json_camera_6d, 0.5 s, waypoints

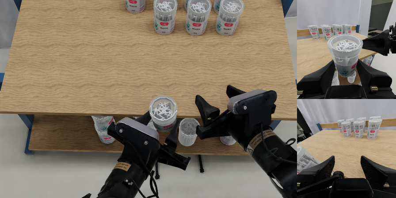R 135 -3 735, -43 -58 69, 90 -27 34, 66. L 30 41 733, 44 -66 61, 89 39 -23, 47. Camera 989, 0 -46 -89
{"right": {"position": [0.135, -0.003, 0.735], "rotation": [0.011, -0.771, -0.637, 0.902, -0.268, 0.340], "gripper": 0.066}, "left": {"position": [0.030, 0.041, 0.733], "rotation": [0.088, -0.644, -0.760, 0.893, 0.389, -0.226], "gripper": 0.047}}

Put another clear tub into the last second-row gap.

{"right": {"position": [0.099, 0.079, 0.747], "rotation": [0.008, -0.720, -0.694, 0.804, -0.409, 0.432], "gripper": 0.067}, "left": {"position": [-0.010, -0.049, 0.756], "rotation": [0.183, -0.648, -0.739, 0.787, 0.547, -0.285], "gripper": 0.004}}
